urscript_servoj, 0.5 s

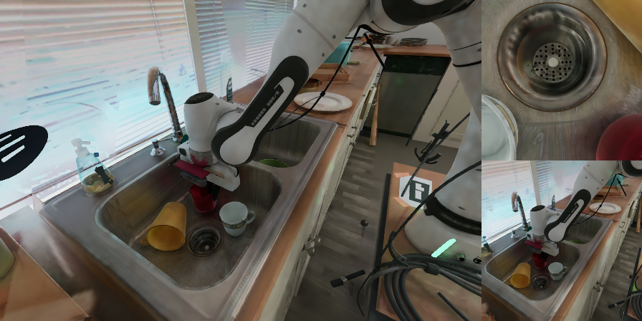R joints 4 36 15 -107 -18 144 -13, 606 199 -113, 2 0 -100, 100 -3 2, 5. Camera 252 562 381, 45 -68 -58, -85 -53 -4
servoj([0.0651, 0.6312, 0.2604, -1.8668, -0.3116, 2.5076, -0.2341])
rq_move(234)

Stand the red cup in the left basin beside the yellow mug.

servoj([0.0703, 0.6488, 0.2542, -1.8596, -0.3186, 2.5217, -0.2283])
rq_move(255)
